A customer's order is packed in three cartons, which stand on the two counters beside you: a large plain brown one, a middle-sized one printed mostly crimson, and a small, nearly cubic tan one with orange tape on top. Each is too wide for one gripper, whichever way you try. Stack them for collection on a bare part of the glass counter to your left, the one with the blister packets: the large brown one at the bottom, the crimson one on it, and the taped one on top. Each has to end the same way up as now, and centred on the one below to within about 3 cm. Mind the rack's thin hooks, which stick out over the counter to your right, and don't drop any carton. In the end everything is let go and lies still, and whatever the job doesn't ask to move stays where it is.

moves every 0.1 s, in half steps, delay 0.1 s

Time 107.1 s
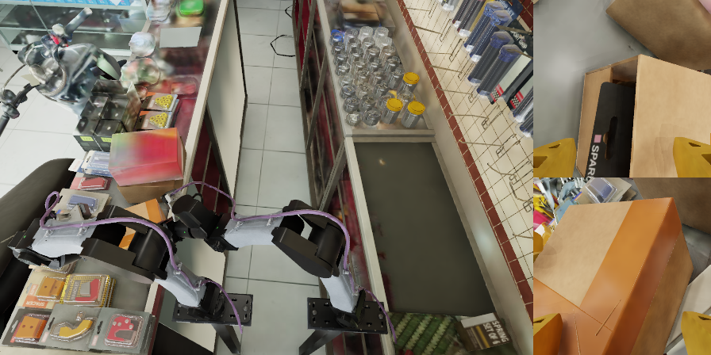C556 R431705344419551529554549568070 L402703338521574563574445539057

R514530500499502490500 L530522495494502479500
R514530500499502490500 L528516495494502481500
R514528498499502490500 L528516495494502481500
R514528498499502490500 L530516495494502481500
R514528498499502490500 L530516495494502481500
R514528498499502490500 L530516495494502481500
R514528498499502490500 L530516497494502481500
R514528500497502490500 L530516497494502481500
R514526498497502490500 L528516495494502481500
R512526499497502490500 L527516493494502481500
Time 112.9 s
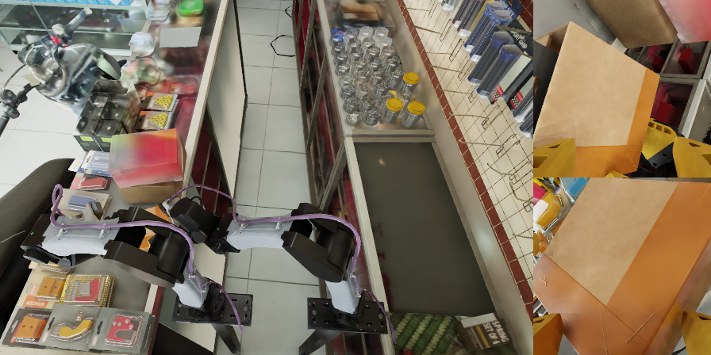C556 R434705336421559519552547571070 L419692336534569564555430545057

R446358482511482547500 L499470508508494503500
R446358482511482547500 L497472506508494503500
R446358482511482547500 L497472506506494503500
R446358484509484547500 L497472506506494503500
R446358484509484547500 L497472508506494503500
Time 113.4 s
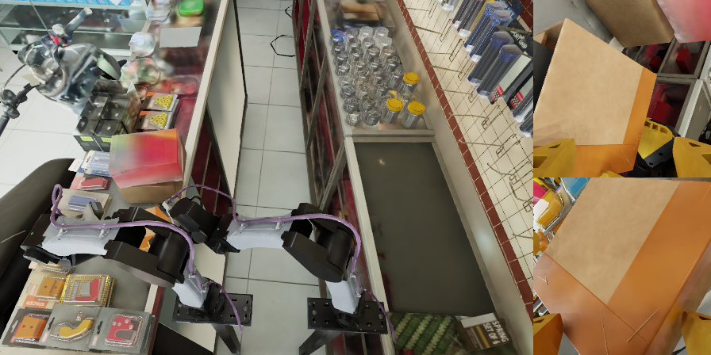C556 R434705336421559518552547571070 L419691337535568564555429545057

R446358484509484547500 L495472507506494503500
R446358484509484547500 L495472507506494503500
R500500500500500500500 L500500500500500500500
R500500500500500500500
hold
R496492502
R494492503
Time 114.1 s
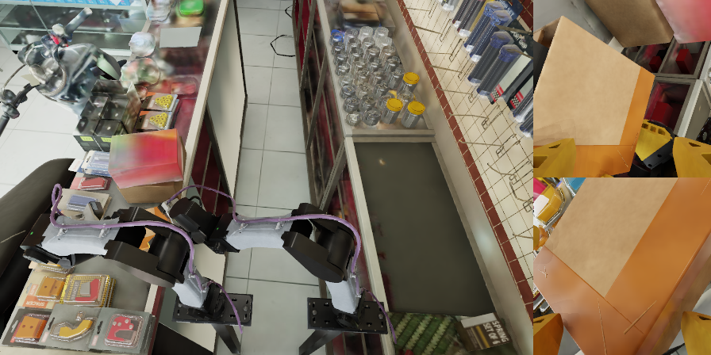C556 R434705335422560516551548571070 L419691337535568564555429545057

R494492503
R488488497501498508500 L479496496499502506500
R481484492501496510500 L457494493500506514500
R472480487501494512500 L438494489499510522508
R466476486502494514500 L436494487499512524508
R464474488502494514500 L448496484499510522505
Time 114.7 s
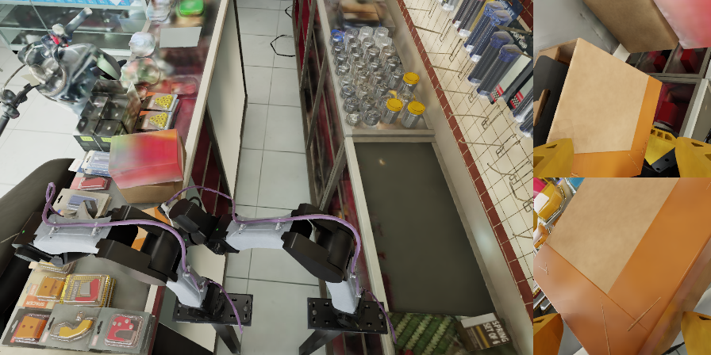C556 R434706333422561515551547572070 L412691337533570563561433543064

R459470495504496516500 L458498485498508518500
R458466499504496518500 L464498486498508516500
R456468499504496520500 L464496488498508516500
R456470503504498520500 L468496488500506514500
R456472505504498520500 L470494487499504512500
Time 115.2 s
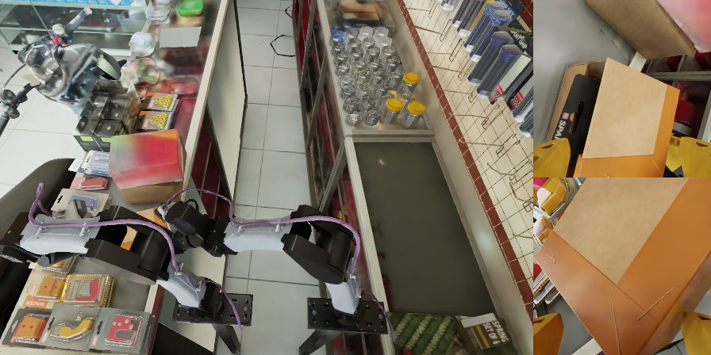C556 R433705331422562514550547572070 L406692335530573561568438540065

R456472505504498520500 L477494489499504510500
R458474505504498520500 L477494489499504510500
R460474507504498518500 L477496491499504510500
R462474506504500518500 L477496491499502510500
R462474506504500518500 L481494490499502508500
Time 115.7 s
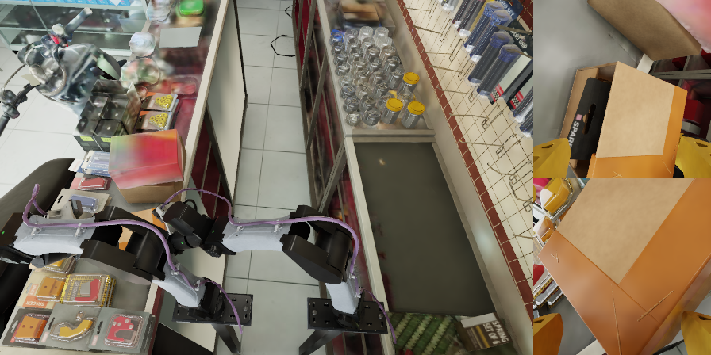C556 R432704331422561513550547573070 L404692335529574561570441539065

R463476508504500520500 L485494492499500508500
R464476506502498520500 L487494491499500506500
R464476506502498520500 L489494493
R465476508502500518500 L487494493
R465476508504500518500 L487494493
R465476508504500518500 L487494493
R465476508502500518500 L489494493
R465476508502500520500 L489494493
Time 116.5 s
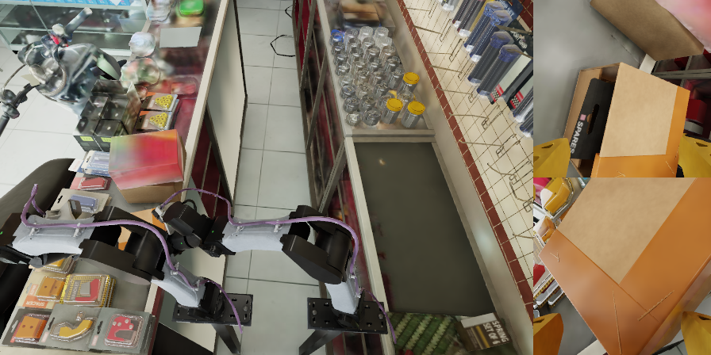C556 R432704331422561513550547573070 L403692334528575560571442539065

R465476508502498518500 L491496493
R465476508504500518500 L491496495
R465476508504500518500 L493496495
R465476508504500518500 L493496495
R465476508502500520500 L493496495
R465476508502498520500 L493496495
R467476508504498518500 L493496495
R467474508504500520500 L493496495
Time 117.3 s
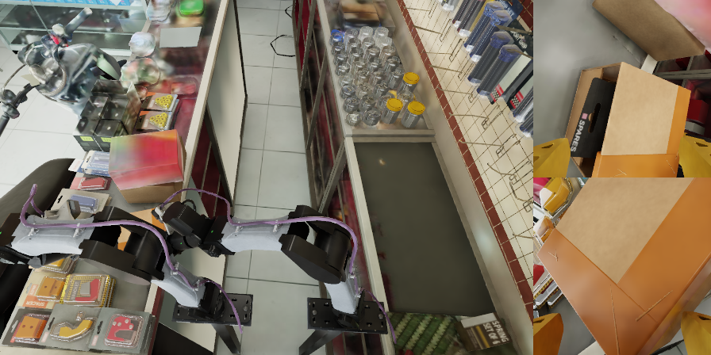C556 R431705331422562513550547573070 L403692334528575560572442539065

R467474508504500520500 L493496495
R469474508504500520500 L496498496
R469474508504500520500
R469474508504500520500
R500500500500500500500
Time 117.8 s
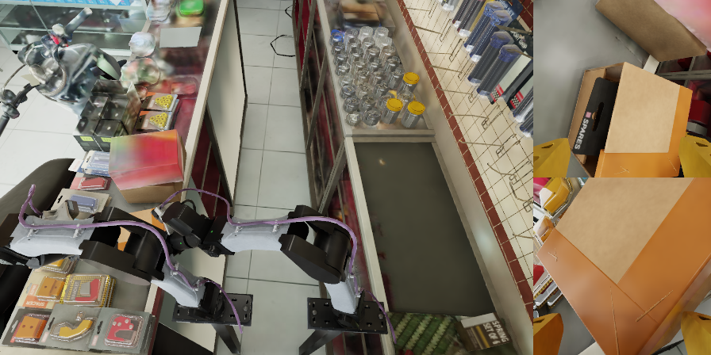C556 R431705331422562513550547573070 L402691334527575560572443539065

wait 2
R492490503501500506500
R486484504503500510500
R486482504503500510500
R486482504503500510500
R486482504503500510500
R487482506503500510500
R487482506503500510500
R501480506496490519500 L497498508497494494505
R513476505491480525500 L494498517495490489505
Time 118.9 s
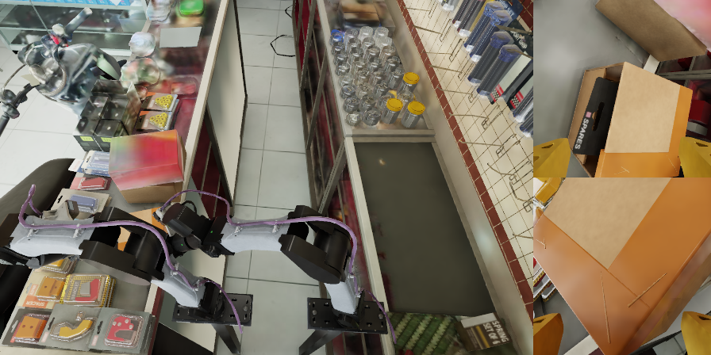C556 R433707329425565511551547572070 L402691334527575560572443539067

R522476499488472532500 L489504529492486485500
R525462503486468540500 L486510538490482481500
R512442497490464550500 L487520548488480479500
R503430488490460555500 L482526550488478481500
R496428484490458555500 L477536549488478483500
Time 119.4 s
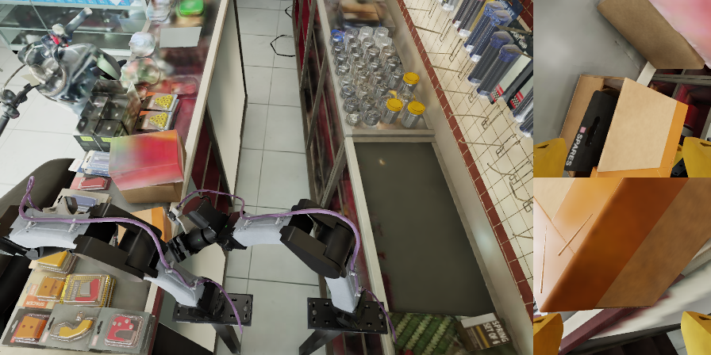C556 R440712329419558491537561570070 L401694339531575558562438548069

R496430486490458555500 L473544547488476485500
R495440489490458553500 L479550541488476487500
R497458488490458550500 L484552536489476489500
R494478487487456544500 L505546528493482493500
R490486487487456542500 L525542521495488494500
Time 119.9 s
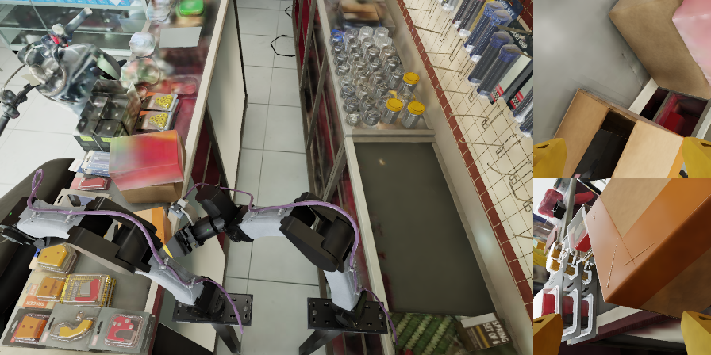C556 R439705328412536469507574567070 L399701346532576556550436558069

R476472483494466539500 L551526522497492488500
R463452478504474538500 L565502527498496484500
R463442480510482533500 L560484527501496488500
R460448481511490529500 L546476531501498492500
R455458479513494525500 L544478531499500488500
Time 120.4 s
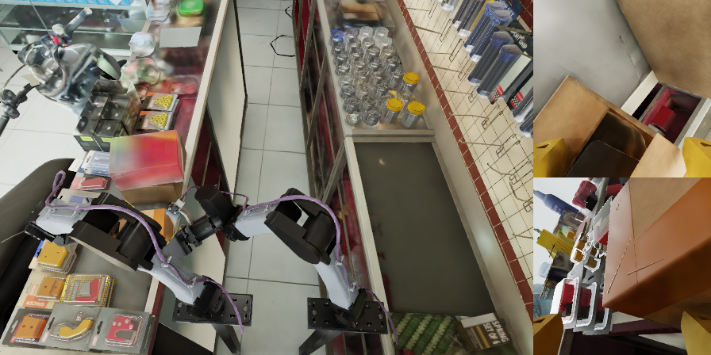C556 R436705325413525457492578562070 L407707349538575553545434561069

R448462486513500525500 L544482531496502486500
R441460497515506524500 L544482531496504486500
R436458505517508526500 L545484527494502485500
R433456510519510526500 L549488523490502481500
R457460513517510524500 L532486512492498483500
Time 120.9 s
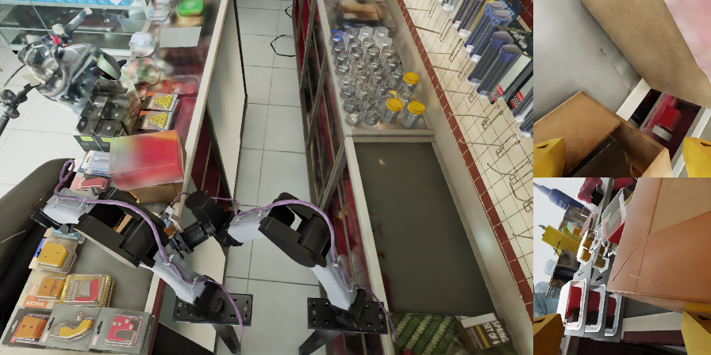C556 R431705319415525454491579560070 L408706356537577553553436556070

R480462514515508522500 L519482504492496485500
R496464515513504523500 L510484499494494485500
R504466514510502521500 L502484500495494489500
R510468513510502519500 L496486500497496492500
R513470511510502517500 L494488503500496496500
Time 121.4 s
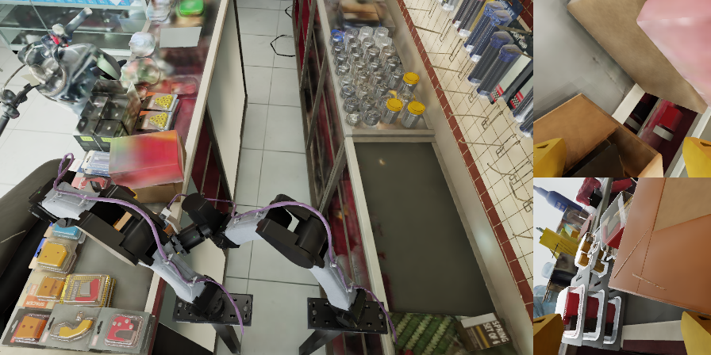C556 R430705319414525456491578561070 L407703357538577552553436556070

R515470508508500515500 L492492501
R517468508508500515500 L486494502500496500500
R517462510508500517500 L480492504502496504500
R519460508508498517500 L478492505502496504500
R515456508508498519500 L482494504
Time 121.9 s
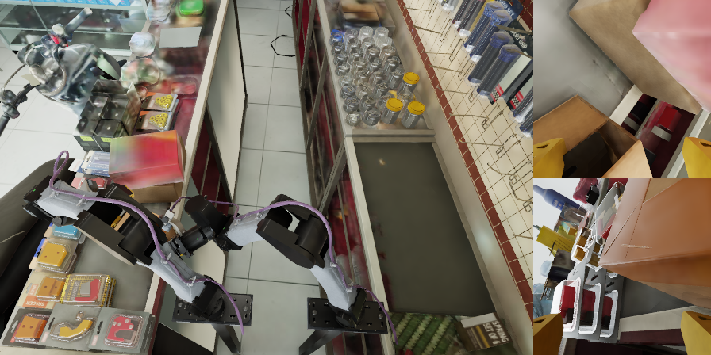C556 R432708319414527456494580560070 L405701357537577553553436556070

R511454507508498519500 L488498503
R509454507508498519500 L494500503
R509454507508496519500 L496500502
R507454507508496519500 L496500502
R507454505508496519500 L496500502
R507454505510498519500 L496500502
R507454505510498519500 L496500502
R507454505508498519500 L496500502
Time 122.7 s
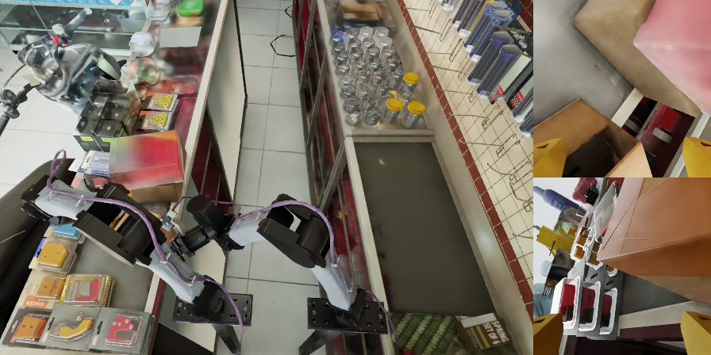C556 R433708319414527456494580560070 L404701357536577553553436556070

R507456505508498519500 L496500502
R507458505508498519500 L496500502
R507458505508498519500 L496500502
R507458505508498519500 L496500502
R505458506508498519500 L496500502
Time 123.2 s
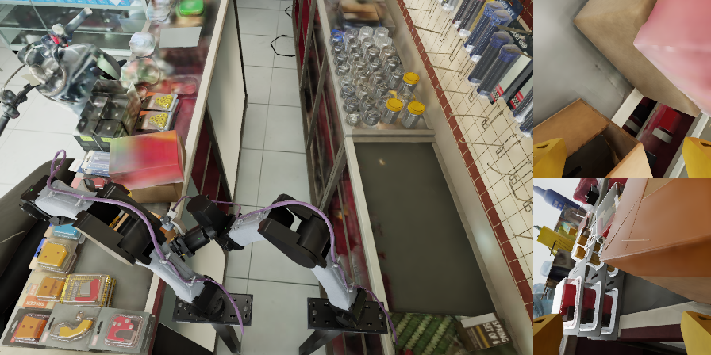C556 R433707319414526456493579560070 L404701357536577553552436556070

R505458506508498517500 L496500502
R505458506508498517500
R505458506508498517500
R505458506508498517500
R505458506508498517500
R500500500500500500500 L500500500500500500500
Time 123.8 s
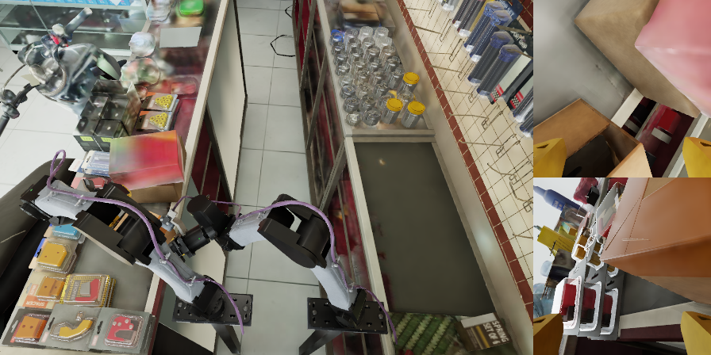C556 R433707319414526456493579561070 L404701357536577553552436557070

R500500500
R500504500
R500504500
R516502518505504506500 L498480498508500513500
R534498534510508513500 L496462496515500526500
R546496549516512518507 L502452498520502538500
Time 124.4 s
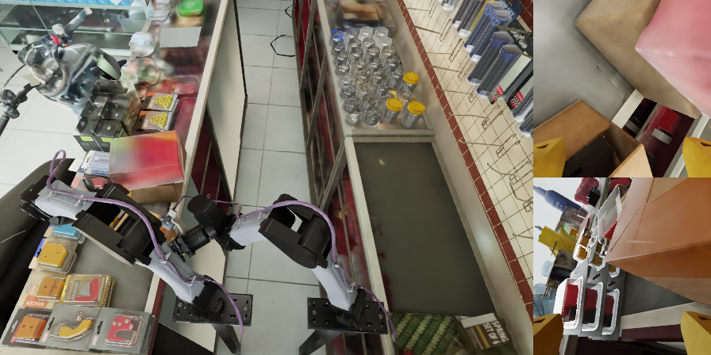C556 R435708320414526457494579561070 L402701357534577554553437556070

R545480557521512526507 L514442498526506547500
R534466554528510533507 L521446508526510551500
R530460551530508535500 L524458513526514553500
R528464547530506533506 L524472519526516553495
R525466545530506533500 L527478523526518555495
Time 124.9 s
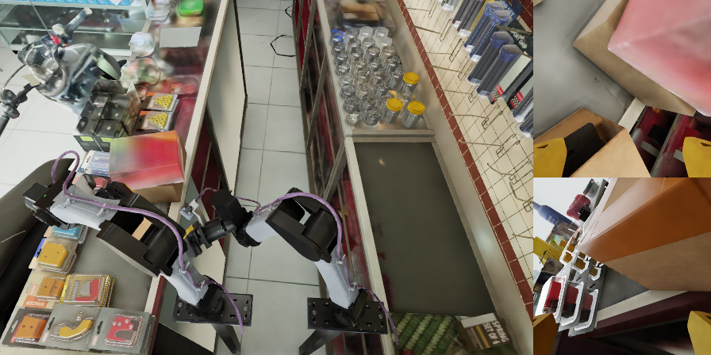C556 R443708331408521468493573568080 L406695356517576563568445549068

R523468544530506531506 L525476523527518559500
R523474542529504529500 L519470524527518563500
R523482542527504527500 L519468522527516563500
R523490542527504525500 L519470522528514565500
R523502542525504521500 L522472520526514565500
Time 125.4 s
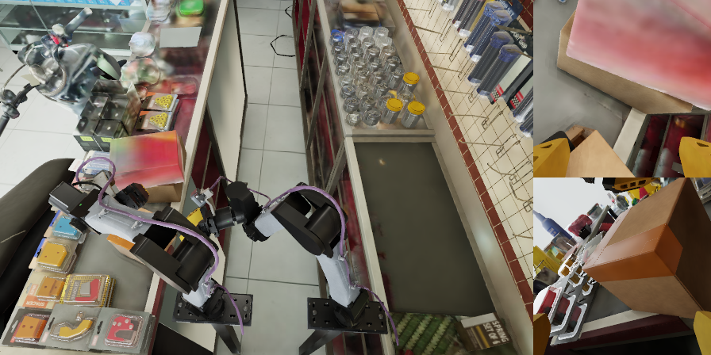C556 R447702340404511475487561578086 L413693358504570571582458537065

R523514540522504518500 L524470517526512565500
R523520540520504516500 L525468521528512567500
R521518540520504516500 L525468523528512567500
R516516532520502516500 L515478541530510565500
R513512527522500518500 L502484556532510565500
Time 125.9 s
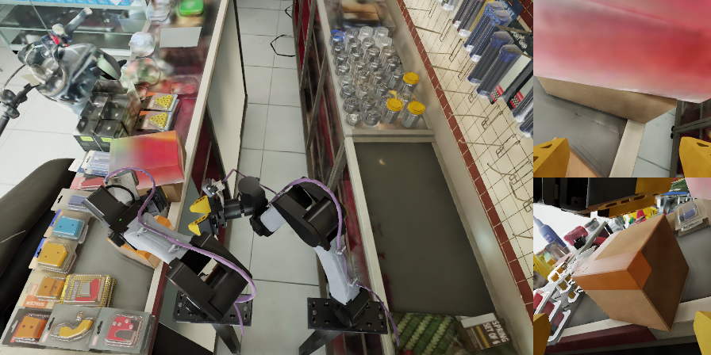C556 R452701348402504481485550585086 L422693361492560580594478526065

R506508515518498514500 L486482570528506553500
R501506510513498511500 L472472576523502542500
R497506506511500507500 L463456579522498534500
R497510506507500505500 L463446577524498530500
R497512506506500503500 L462436573523496528500
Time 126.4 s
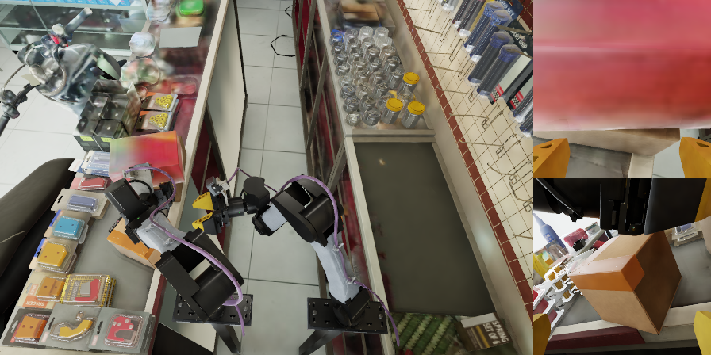C556 R453701350402500480483544588086 L423697373489552585598494517065

R497512508 L462436571523494524500
R497514508 L466440572521496522500
R497514508 L466440574521496522500
R497514506 L473448547516494520500
R497516506 L480454518514492518500
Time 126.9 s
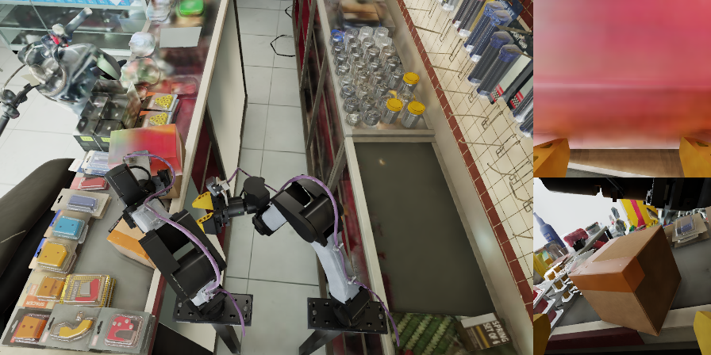C556 R453701350402500480482543589086 L420696382488551585599495517065

R499514506 L488456479512490515500
R499512506 L491456459510490513500
R499512506 L497458456510492513500
R499512506 L505464453507494511500
R499512506 L511476458505500507500
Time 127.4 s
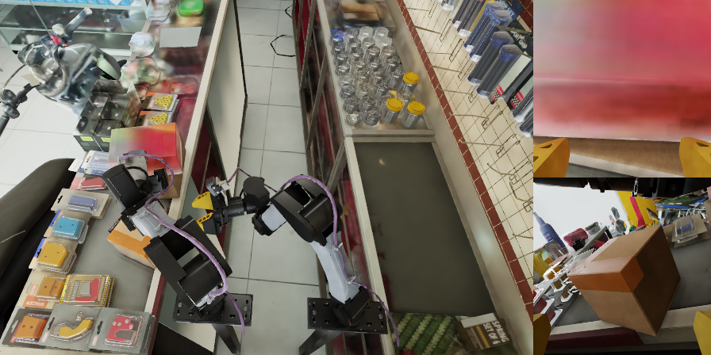C556 R453701350402500480482543589086 L418691379483548586598498521065

R499512506 L515480458503502506500
R499512506 L516478462503504508500
R499512506 L521478469503504508500
R499512506 L521482473503506508500
R500512504 L519486476503506508500
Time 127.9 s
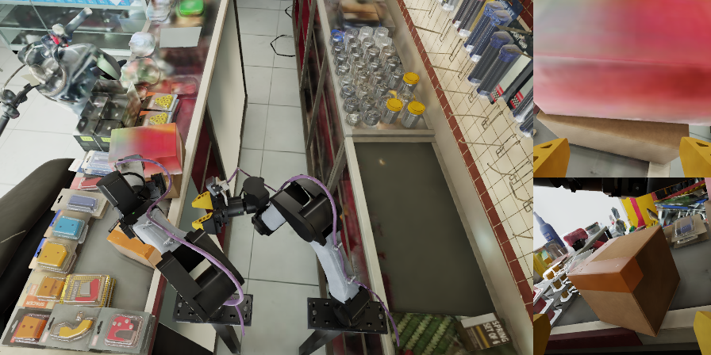C556 R453701351402500480482542589086 L418689373481548586597497523065

R500506502 L517488476503506510500
L517486476505504509500
L516486480505506509500
L515486486505506509500
L513488492505506509500
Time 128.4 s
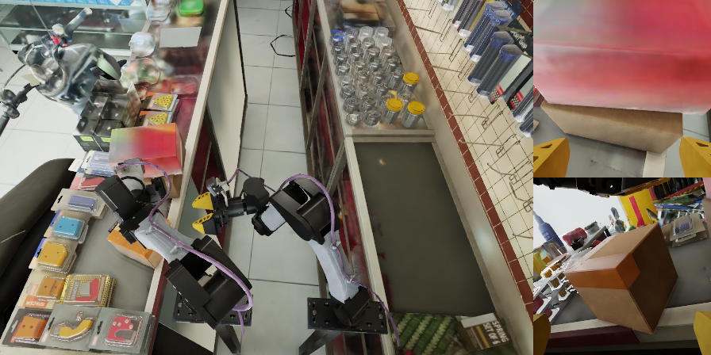C556 R453702351402500480482542589086 L419688369482549586597496523065

L513488494505504509500
L511486495505504511500
L511486495505504511500
L511488495505504511500
L511488495505504511500
L509488495505504511500
L509488495505504511500
L509488495505504511500
L510486497505504511500
L510486497505504511500
L508486497505504509500
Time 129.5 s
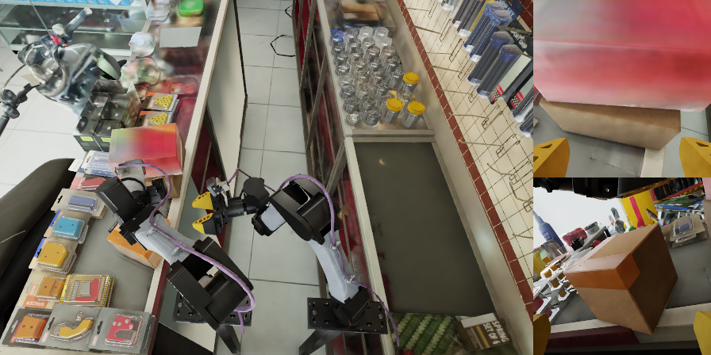C556 R453702351402499480482542589086 L420688369482549586597497522065

L506488499505504509500
L506490499505504507500
L506490499505502507500
L506490499505502507500
L506490499505502507500
L506490499505502507500
L506488499505502507500
L502488500505502507500
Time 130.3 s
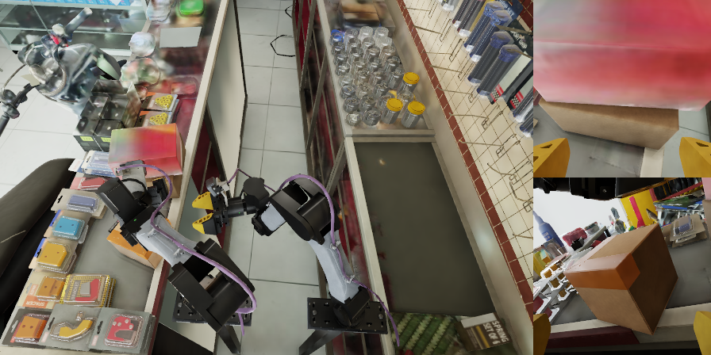C556 R453702351402499480482542589086 L421688368482548586598497522065

L500488502505502507500
L498490504503502506500
L498492504503502506500
L498490504503502506500
L498490504503502506500
L509484511504490496504
L520478516504478483500
L524474517507466473508
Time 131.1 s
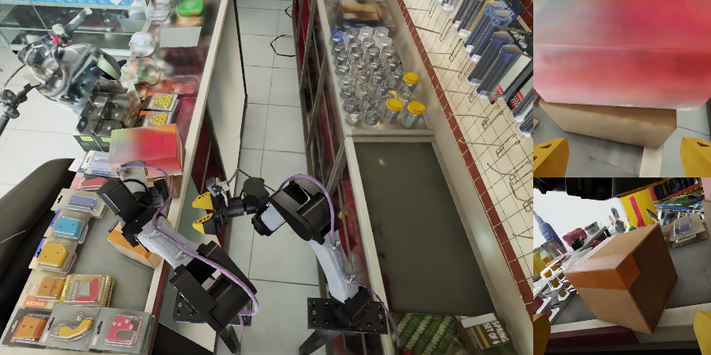C556 R453702351402499480482542589086 L423687369482548586597496522068

L517476512506456467506
L505482506506450461509
L498486502503446459506
L494482503505444459508
L493474505508444461506
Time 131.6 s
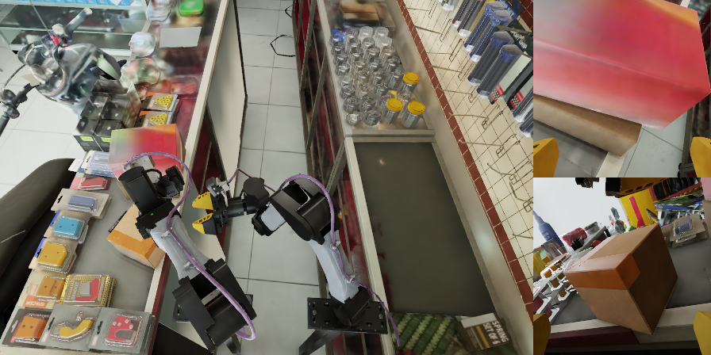C556 R453702351402499480482542589086 L429685372477550584590477538081

L491464507512444462508
L489462509514444464506
L491466511514444464505
L491468513514444462500
L492474515514444462500
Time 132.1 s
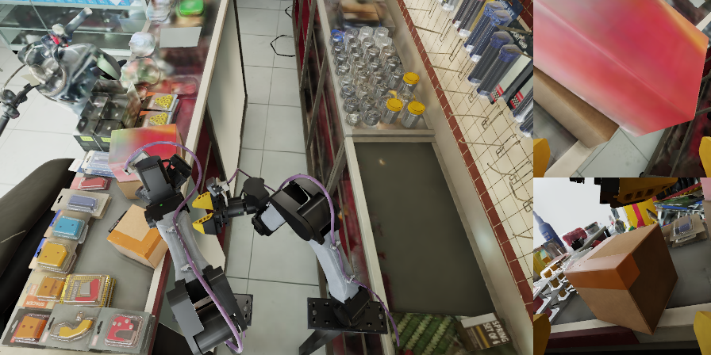C556 R453702351402499480482542589086 L433683374469554578567454558092

L492482519512444462500
L493492523508446461500
L493496525508444461500
L491496525508444463500
L493498527508442465500
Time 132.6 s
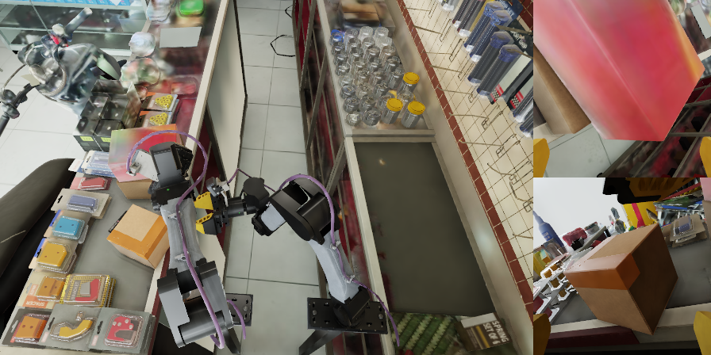C556 R453702351402499480482542589086 L436682379465558573541439568092

L489502527506442467500
L487504530506440467500
L481508530505440469500
L479512531505438471500
L473498547508452483500
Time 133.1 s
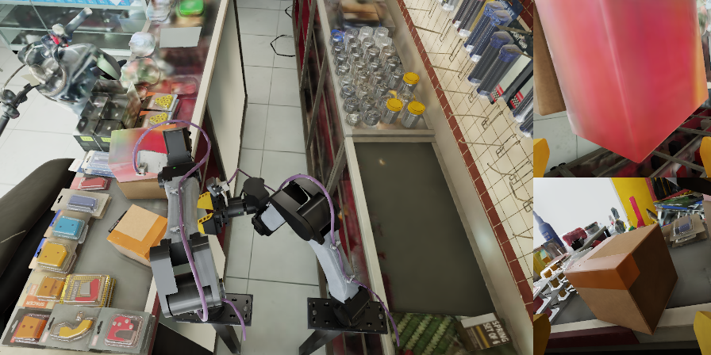C556 R453702351402499480482542589086 L437684387460566563502432573092

L471484562513466494500
L473478547512476503500
L471454548519480508500
L470432554527482511500
L463432563525480511500
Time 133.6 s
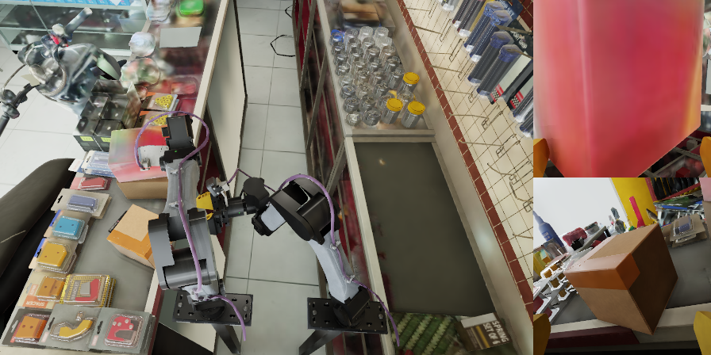C556 R453702351402499480482542589086 L435684394456566561490429570092

L457436567523478511500
L453444568521474510500
L451452564519472510500
L461484533507476507500
L472518503493482505500
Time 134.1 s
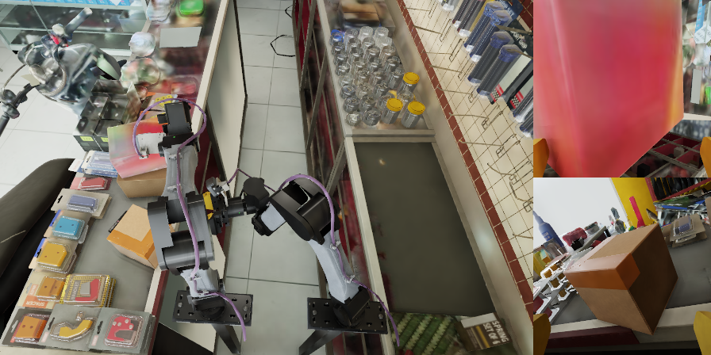C556 R453702351402499480482542589086 L432680403453564561486426566092

L479520492491484505500
L488524469487488506500
L494530450482488504500
L494530450482490504500
L497510442489490505500
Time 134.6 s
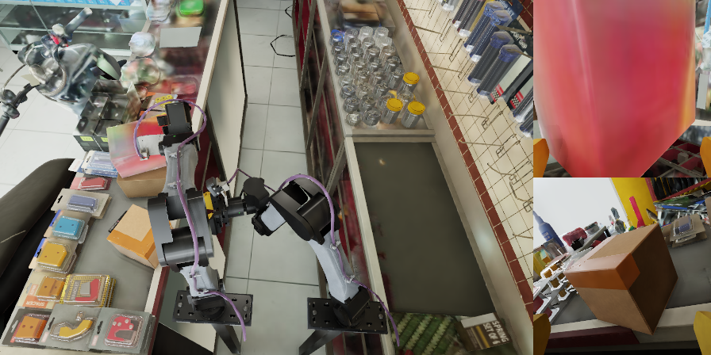C556 R453702351402499480482542589086 L432685400453568556484431570092

L496486444495490507500
L498480444499490506500
L494482450499488506500
L495492456497488506500
L494498462495490507500
